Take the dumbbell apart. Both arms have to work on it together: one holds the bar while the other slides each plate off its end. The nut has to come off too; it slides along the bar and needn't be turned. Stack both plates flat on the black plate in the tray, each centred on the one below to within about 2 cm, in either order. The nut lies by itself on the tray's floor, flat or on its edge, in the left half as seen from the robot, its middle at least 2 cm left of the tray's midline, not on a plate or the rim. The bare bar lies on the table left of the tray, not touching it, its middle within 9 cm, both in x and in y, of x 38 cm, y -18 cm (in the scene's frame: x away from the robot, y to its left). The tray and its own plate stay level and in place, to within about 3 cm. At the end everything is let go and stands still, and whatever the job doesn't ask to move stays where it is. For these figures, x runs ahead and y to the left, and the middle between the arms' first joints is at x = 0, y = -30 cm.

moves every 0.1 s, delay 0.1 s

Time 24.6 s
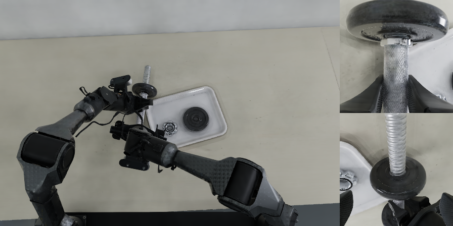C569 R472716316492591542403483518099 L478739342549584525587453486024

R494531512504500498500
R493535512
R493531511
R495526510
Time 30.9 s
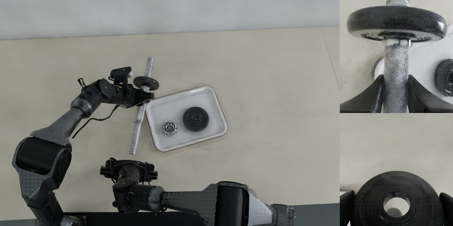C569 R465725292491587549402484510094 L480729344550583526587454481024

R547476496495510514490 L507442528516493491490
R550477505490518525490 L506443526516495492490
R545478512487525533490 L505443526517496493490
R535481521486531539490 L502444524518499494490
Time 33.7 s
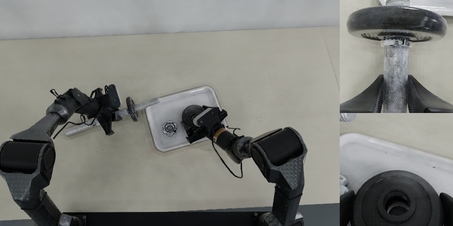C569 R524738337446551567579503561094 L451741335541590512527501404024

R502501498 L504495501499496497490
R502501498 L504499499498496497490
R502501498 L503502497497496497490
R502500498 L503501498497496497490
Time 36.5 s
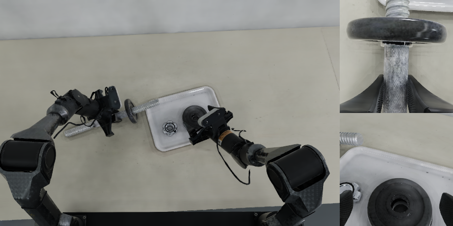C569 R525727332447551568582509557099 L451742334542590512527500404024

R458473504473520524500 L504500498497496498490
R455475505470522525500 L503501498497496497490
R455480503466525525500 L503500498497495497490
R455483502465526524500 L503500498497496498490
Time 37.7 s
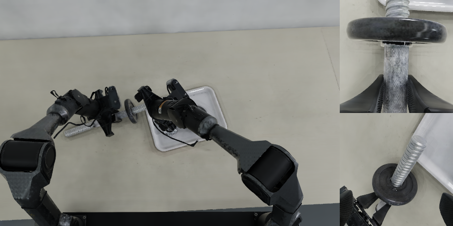C569 R482714333453580537552559438099 L451742334542590512527500404024

R475506495471520506500 L504501498497496498490
R483504495478514504500 L503500498497496497490
R491501495488508502500 L503500498497495497490
R496499496494504501500 L503500498497496498490
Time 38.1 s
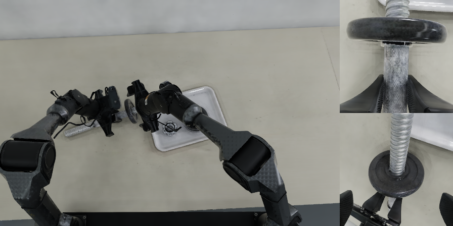C569 R473716333454586522533540414099 L451742334542590512527500404024

R498498498497502500500 L504501498497496498490
R499497499 L503500498497496497490
R499497498 L503500498497495497490
R499497498 L503501498497496498490
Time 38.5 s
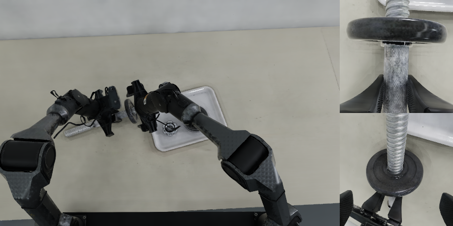C569 R473716333454586521531538413099 L451742334542590512527500404024

R499497498 L504501498497496498490
R499497498 L503500498497496497490
R499497498 L503500499497495497490
R499497498 L503500498498496498490
R500497498 L504500498497496498490
R500497499 L503501498497496497490
L503500498497495497490
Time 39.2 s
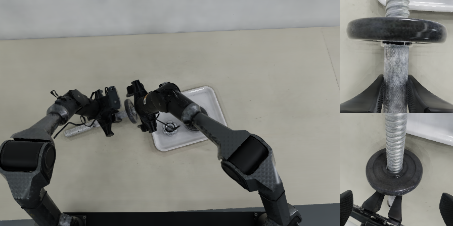C569 R472716332454587520530537412099 L451742334542590512527500404024

L503500498497496498490
L504500498497496498490
L503500498497496497490
L503500499497495497490
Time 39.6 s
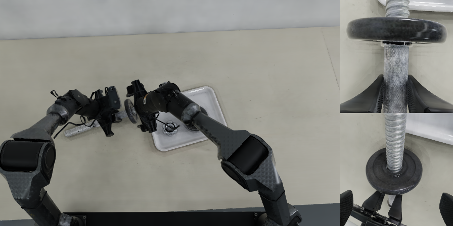C569 R472716332454587520530536412099 L451742334542590512527500404024

L503500498497496498490
L504500498497496498490
L503500498497496497490
R498505502 L503500499497495497490
R497509504 L503500498498496498490
R495520509 L504500498498496498490
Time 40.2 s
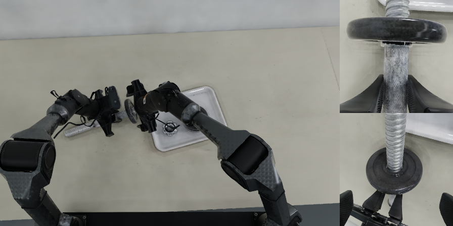C569 R472716332454587520530536411099 L451742334542590512527500404024

R493529513 L503500498497496497490
R494532516 L502500499497495497490
R495531516 L503501498497496498490
R494525515 L504501498497496498490
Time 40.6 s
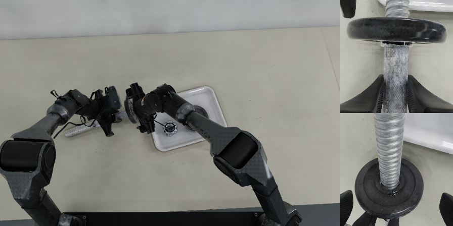C569 R470726334456588518531534411099 L451742334542590512527500404024

R491520513502501502500 L504500498497496497490
R490513509 L503500498497496497490
R490509505 L503500498498496498490
R492505503 L504500498498496498490
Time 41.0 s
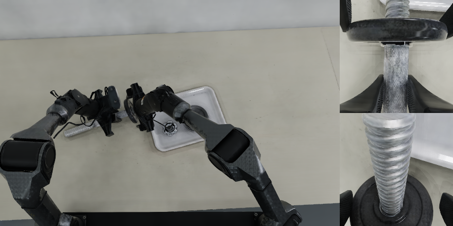C569 R469733338456588519530535411099 L451742335542590512527500404024

R494503501 L503501497497496498490
R495502500 L503501497497496497490
R496501500 L503500498497496497490
R496501500 L503500497497497498490
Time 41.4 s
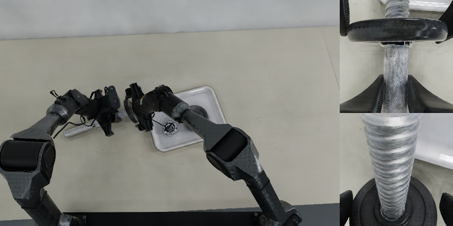C569 R468733339455587519530535411099 L451742335542590512528500404024

R496501499 L504500497497497498490
R496501499 L504500497497497497490
R496500499 L503500497497496497490
R496501499 L504500497497496498490
R496501499 L504501497497497498490
R496500499 L504500497497496497490
R496501499 L503500497497496497490
R496501499 L503500497497496498490
R496500499501500501460 L504500497497497498490
R496501499501500501460 L504500497497496497490
R497502497500500500460 L503500498497496497490
R497502497500499500460 L503501498498496498490
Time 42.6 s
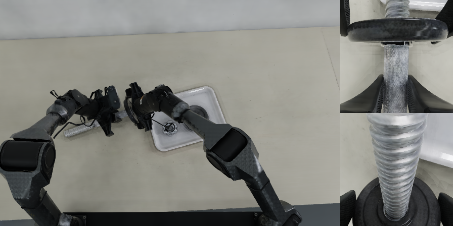C569 R468733339455587520529536411092 L451742335542590512528500404024

R497502497500499500460 L504500497498496498490
R496496499501499501490 L504495501499496497490
R494491501502500502490 L505489505501496496490
R491480504504500504490 L507478512504495496490
R488470507506500506490 L508468518508495495490
R488463507506499508490 L508459520508495494490
R488455507506498510490 L509452521509495494490
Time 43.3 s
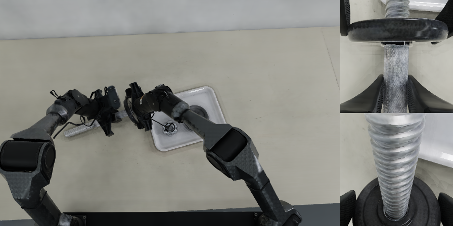C569 R468733339455587520529536411092 L451742335542590512528500404024

R489453506505497511490 L509448519509496494490
R489453503503496512490 L509449517508496495490
R494460502503496510490 L509456515507496495490
R500467503503497508490 L509463513507497495490
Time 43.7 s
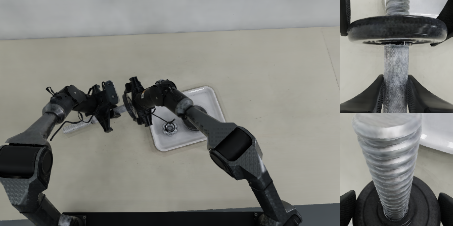C569 R468726341449584520528538412092 L451735337542589515529502404024

R513472506503498506490 L509469513507497495490
R526474510503499505490 L508472513507497496490
R536475513503500504490 L507473515507496496490
R543474518504501503490 L505473515507496496490
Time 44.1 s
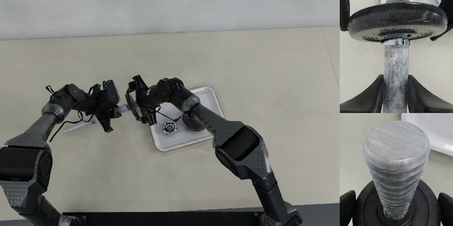C569 R472724341446582517530538412092 L452733336544589513527501404024

R548475522505502503490 L503474516507495496490
R552476525505502502490 L500475517507494496490
R555478526505502501490 L496477517507494497490
R559479529506503500490 L491479517507494498490
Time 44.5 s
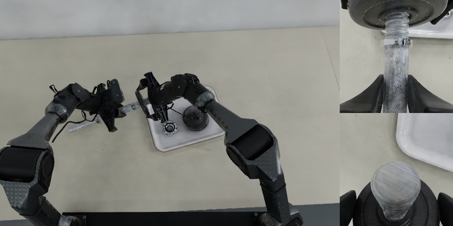C569 R480721342442581514530537412091 L457732336546588513526500404024

R557482527508503498490 L485481517507494500490
R552484526509503497460 L484482516507494500490
R531492507514497492460 L496477516507494498490
R518498494519491487460 L507471518508493495490
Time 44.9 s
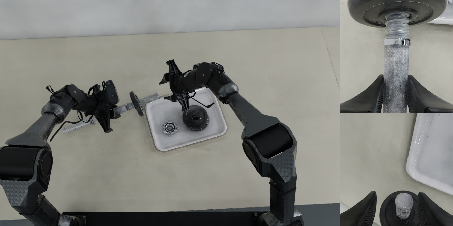C569 R498716350444580521528542413038 L450735336542590513529501404024

R518498493529484481470 L512468519508489494490
R519496495536479477489 L513469521508485495490
R519494497539475476500 L513469524507479495490
R518493497540473475500 L513468528508475495490
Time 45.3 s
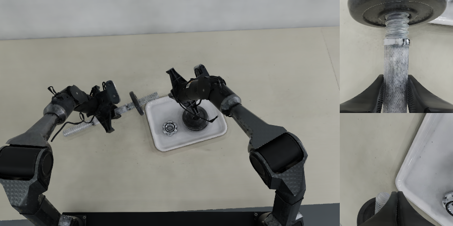C569 R504717347455582535552556435000 L451736336540590515535499406024

R517493497539471475500 L513467531508471495490
R516493496538470475500 L513467533509469495490
R516492495538469476500 L514466534509467495490
R516491494538468476500 L514466535509466495490
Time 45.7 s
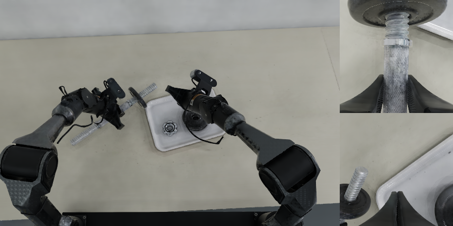C569 R511718344462575554581555480000 L454737337533592521558498419024

R515490492537467477500 L514466536510467495490
R515490491536467477500 L515465538511469495490
R515490491534469479500 L515464539513474494490
R517491492533470481500 L515462539515479493490
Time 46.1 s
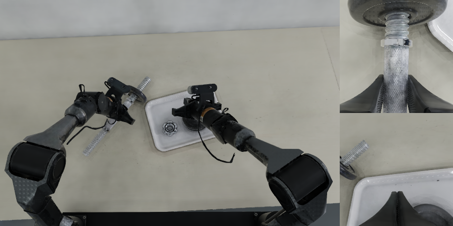C569 R517718342457563565590531530000 L457739338520595523581497442024

R514494493526476486500 L514468537516486493490
R510497493520481490500 L513472534516492494490
R505504496512488495500 L511481529514495494490
R502511498507494498500 L509490523512497495490
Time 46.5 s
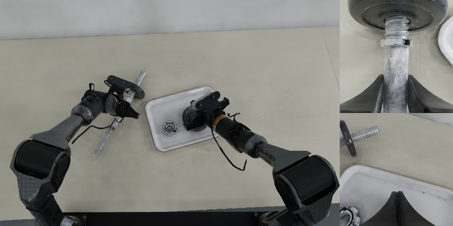C569 R522718340449553567582506558000 L458740341516595528588499453024

R501520498503497499500 L507497515508498497490
R502527497501499499500 L505503508504498498490
R504526496499500499500 L503509504502498499490
R505523494498500499500 L501515499499498499490
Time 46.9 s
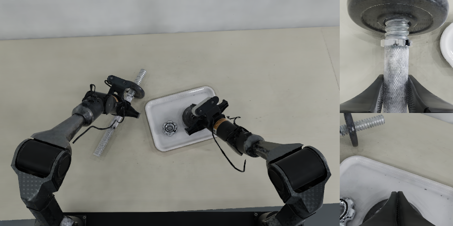C569 R522725339447553566579503561000 L458741342517594530589499454024

R505518493497500498500 L500519496498498500490
R505515493497500498500 L499523493496499501490
R505511494 L500520493496499501490
R505510494498501499500 L499520493496499501490
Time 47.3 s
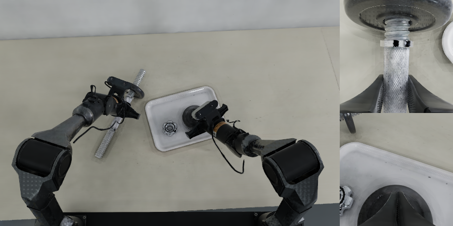C569 R523730338448557564579503561000 L458742342517594530589499454024

R504507496 L500520494497499501490
R503503498 L500520494496499501490
R502502498 L500520493496499501490
R502502498 L500520493496498500490
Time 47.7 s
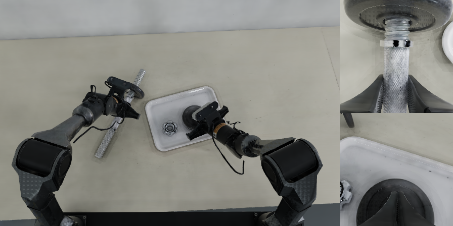C569 R524732337449558563579503561000 L458742342517594530589499454024

R502502498 L500520494497498500490
R502502498 L500520494497499501490
R502502498 L499520493496499501490
R502501499 L500520494496499501490
L500520494497499500490
L500520494497499501490
L499520494496499501490
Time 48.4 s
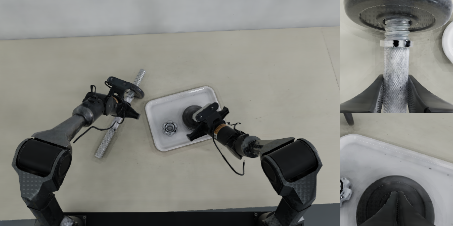C569 R524733336449559563579503561000 L458742342517594530589499454024

L500520493496498500490
L500520493497499500490
L500500500500500500490
hold
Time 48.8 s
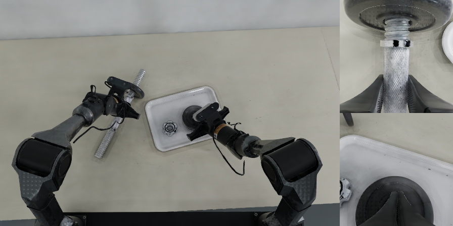C569 R524732337449558564579503561000 L458742342517594530589499454024

L500502499
L500502499
hold
L500501500
L500500500
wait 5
R500496500 L503487508504500499490
R500491500 L506474517509500497490
R500481500 L510449530516500494490
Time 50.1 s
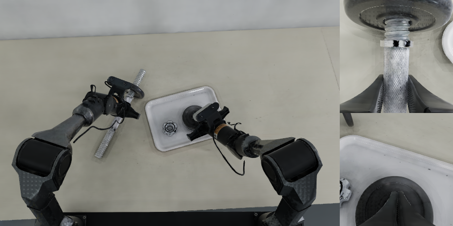C569 R525732337449558564579503561000 L458742341516594529589499454024

R500471500 L515423542523500492490
R498467501500501501500 L515417543524500492490
R496465502501502503500 L515411544526499491490
R490469502498506506500 L512419541526503491490
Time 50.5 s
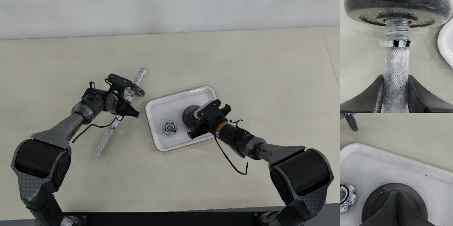C569 R525725336449558564580504560000 L458738342516594529588499452024

R484472501495509509500 L508431534524506492490
R477474501490512513500 L504444524522514494490
R473473501486515516500 L499451519521518495490
R470474501483517518500 L496455514520523496490
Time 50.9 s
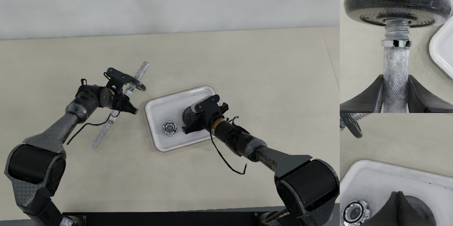C569 R520718336450558565585515551000 L458732344523592531581500442024

R469475500481518519500 L495456512520526496490
R469480499479518519500 L495456511519528496490
R470484498478519518500 L495458511519528496490
R469489498476519518500 L496459511517524495490
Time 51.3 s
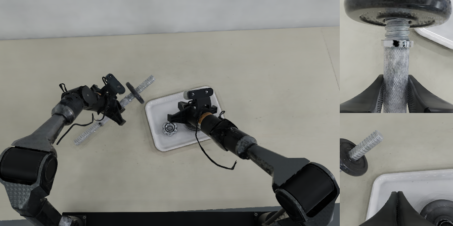C569 R510712336452561562587541528000 L454733339535591523556499417024

R469494497474519517500 L498462510516520495490
R469498496473519516500 L501466512514513495490
R469498495472519516500 L503471513512508495490
R468497495472520516500 L505479514510502494490
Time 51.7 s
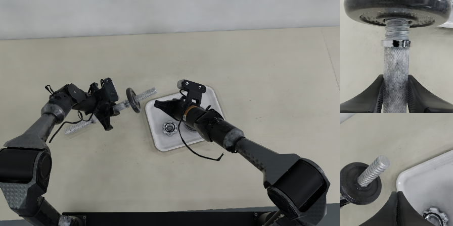C569 R500710336453569555580560495000 L450733337541590517532503405024

R468497494471519516500 L506486515508499494490
R468499494470519515500 L505494511505497495490
R468501493469519514500 L504499508503496496490
R467506492468519513500 L503498505502495497490
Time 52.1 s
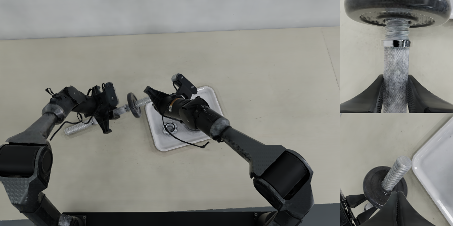C569 R489709335452576543564564458000 L450738336542590514526502404024

R467511492467518512500 L502500502500495497490
R470514491468517510500 L502502498498495497490
R473515491468515509500 L502504495497495497490
R480511492475511506500 L503500497497495497490
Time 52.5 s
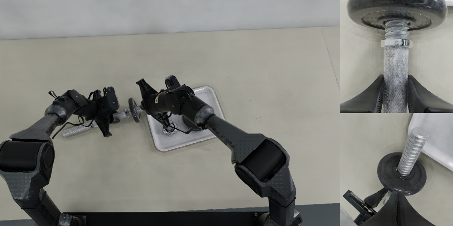C569 R479713334450582526544551426000 L449742334541591512526501403024

R486506492482508504500 L502502496497495497490
R493501495490504502500 L502501496497495497490
R497497496495502501500 L502501496497495497490
R499496497497501500500 L503501496497495497490
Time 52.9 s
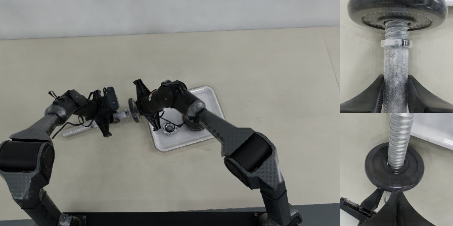C569 R474717333449584516535538414000 L449742334541591512526501403024

R499496497 L503501496497495497490
R499496497 L502501496497495497490
R499496497 L502501496497495497490
R500497497 L503501496497495497490
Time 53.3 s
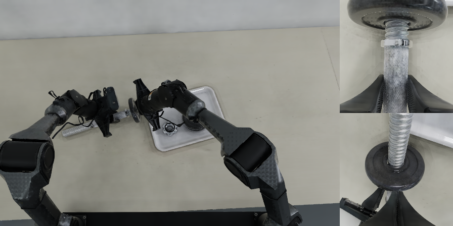C569 R474716333449584516534537413000 L449742334541591512526501403024

R500497497 L502501496497495497490
R500497497 L502501496497495497490
R500497497 L503501496497495497490
R500497497 L503501496497495497490
R500497497 L502501496497495497490
R500497497 L502501496497495497490
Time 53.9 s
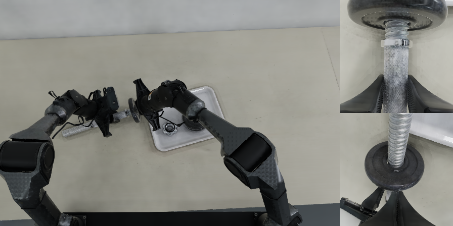C569 R474716333449584515534536413000 L449742334541591512526501403024

R500498498 L503501496497495497490
R500498499 L503501496497495497490
R499498500 L502501496497495497490
L502501496497495497490
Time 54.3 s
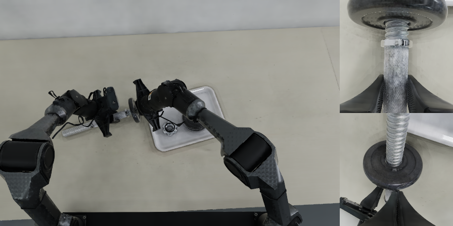C569 R474716333449585514534535413000 L449742334541591512526501403024

L503501496497495497490
L503501496497495497490
L502501496497495497490
L502501496497495497490
R500500499500499500540 L503501496497495497490
R500500499500499500540 L503501496497495497490
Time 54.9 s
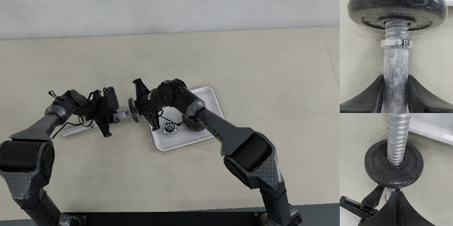C569 R474715333449585514534535413006 L449742334541590512526501403024

R500500499500499500540 L502501496497495497490
R500500500500499500540 L502501496497495497490
R500500500501499500540 L502501496497495497490
R500500500501500500537 L502501496497495497490
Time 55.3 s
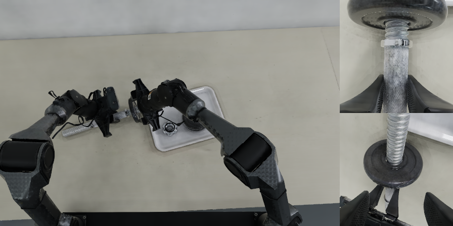C569 R474715332449585514535535413070 L449742334541590512526501403024

R500500500500500500520 L503501496497495497490
R500500500500500500507 L502501496497495498490
L502501496497495498490
L502501496497495498490
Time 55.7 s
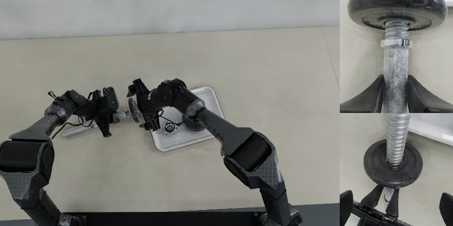C569 R474715332449585514535535413099 L449742334541590512526501403024

L502501496497495498490
L502501497497496498490
L502501497497496498490
L502501497497496498490
L502501497497496498490
R499503502501501500500 L502501496496496498490
R498506503501503500500 L502501497497496498490
R494518509501506498500 L502501497497496498490
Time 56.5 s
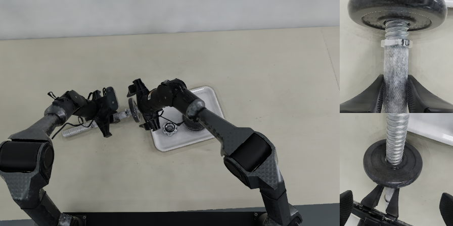C569 R474715333449585514535535413099 L449742334542590512527501404024

R491530515501510497500 L502501497497497499490
R490536517502508497500 L502501497497497499490
R490536517502506499500 L502501497497497499490
R492528515502503500500 L502501497497497499490
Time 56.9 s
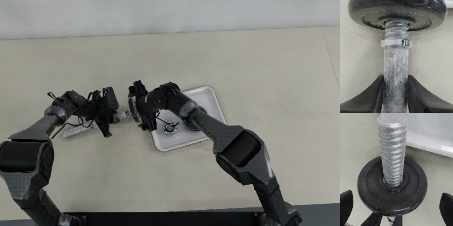C569 R472726336454587518529534410099 L449742334542590512527500404024

R494522513 L502501497497497499490
R496515508 L502501497498498499490
R497510505 L502501498
R497505503 L501501498
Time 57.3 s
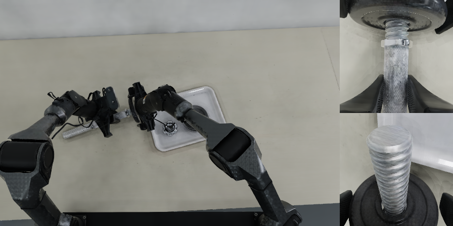C569 R470733339455587520527535410099 L449742334542590512529499404024

R498502502 L501501498
R498501502 L502501498
R498500501 L502501498
R498500501 L501501498
R498500502 L501501498
R498500501 L502501498
R498500501 L502501498
R498500501 L502501498
R498500502 L501501498
R498500501 L501501498
R498500501 L501501498
R498499501 L501501498
R498499501501500501460 L501501498
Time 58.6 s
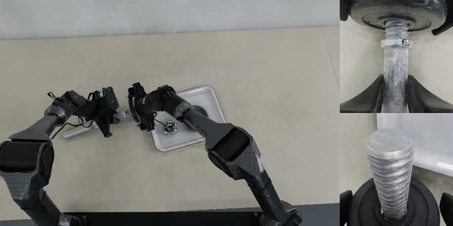C569 R470734339455587520528535410099 L449742334542590512529499404024

R498499501501500501460 L501501498
R499501500500500501460 L501501498
R499501500500500501460
R499500499500500501460
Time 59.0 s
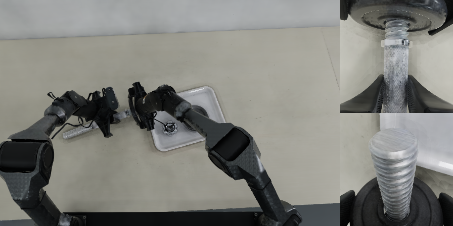C569 R470734340454587521527536411093 L449742333543590512529499404024

R497495501501500502490 L501496502501499499490
R496490503502500503490 L502490506502498499490
R493480506504500504490 L503480513506498498490
R490470509506501506490 L504470520510499498490
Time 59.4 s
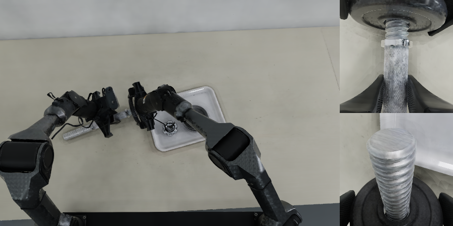C569 R470734340454587520527536411093 L450742333543590511531497405024

R490462509506500507490 L504462523512500499490
R490455510506499507490 L504454524513501499490
R490451509506497507490 L503450524514503499490
R491451506505495507490 L502449523515505500490
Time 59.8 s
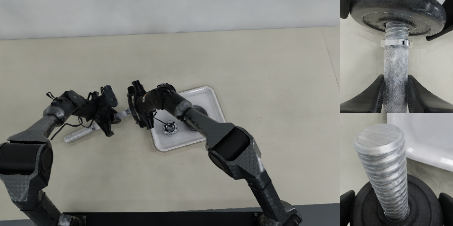C569 R470731341453586521528537411093 L451740333544589512536495407024

R496457506504496506490 L502455521514505501490
R501464506504498505490 L501462519513505501490
R514468509504499505490 L501467519513505501490
R526470513504500504490 L500470519513505501490
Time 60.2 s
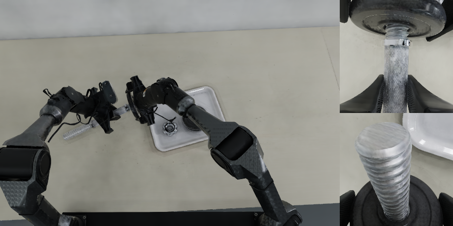C569 R470726342451585519532537413093 L451735334545588513536495407024

R537471517504501504490 L500471520514505502490
R541471520504501504490 L499471521514504502490
R543472521504501504490 L499471521514504502490
R543472521504501503490 L498472522514503502490
